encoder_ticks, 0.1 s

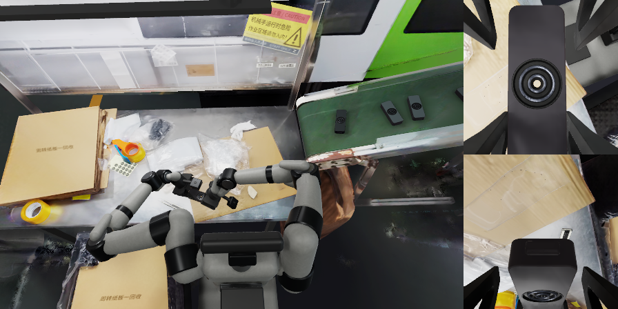R joints -65 14 -90 -98 -101 -42 -19, 316 126 159, 14 36 -92, -93 36 0, 64. L joints -5 74 -18 -123 2 -4 -75, 340 193 159, -20 -50 -84, -93 36 1, 43. Camera -130 16 1290, 51 0 -86, -2 -100 -1
1304,2207,1019,929,903,1565,1836,64,1992,2892,1840,654,2071,1998,1191,43

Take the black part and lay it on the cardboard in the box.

1293,2213,1022,918,915,1554,1828,65,1994,2906,1845,658,2087,2001,1204,0
